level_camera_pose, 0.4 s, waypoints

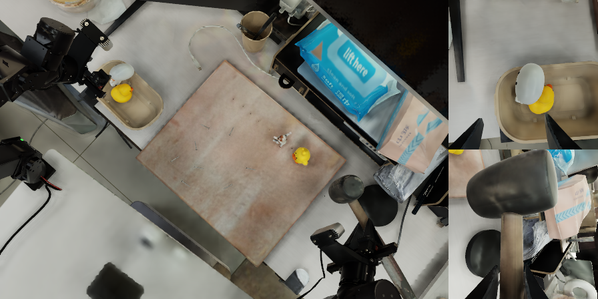R 289 875 1, 34 50 80, 51 -81 29, 20. L -280 897 345, 33 88 34, 71 0 -70, 59. Camera 1022, 0 98 18, 100 0 0
R572719250534550580551419529020 L430724336533588534571500430059

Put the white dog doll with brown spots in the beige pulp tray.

R572719250534549580551419529000 L443720332538588527557500418065
